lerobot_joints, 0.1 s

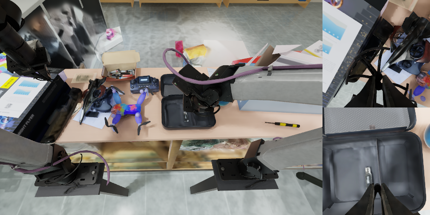R joints 50 79 48 -43 24 50, 229 -145 103, 47 -7 -88, -8 -100 4, 8. L joints 14 86 83 -75 -3 -10, 290 392 211, 18 10 -98, 41 -91 -2, 9. Camera -87 -1 558, 56 -2 -83, -3 -100 1
{"right_j1.pos": 49.8, "right_j2.pos": 79.2, "right_j3.pos": 48.0, "right_j4.pos": -42.8, "right_j5.pos": 23.7, "right_j6.pos": 50.1, "right_grip.pos": 9, "left_j1.pos": 13.7, "left_j2.pos": 86.3, "left_j3.pos": 82.9, "left_j4.pos": -74.7, "left_j5.pos": -3.1, "left_j6.pos": -9.9, "left_grip.pos": 10}

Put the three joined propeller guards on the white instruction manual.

{"right_j1.pos": 51.6, "right_j2.pos": 84.5, "right_j3.pos": 52.0, "right_j4.pos": -37.9, "right_j5.pos": 21.5, "right_j6.pos": 43.7, "right_grip.pos": 7, "left_j1.pos": 20.9, "left_j2.pos": 89.5, "left_j3.pos": 87.6, "left_j4.pos": -75.2, "left_j5.pos": -1.4, "left_j6.pos": -7.8, "left_grip.pos": 6}
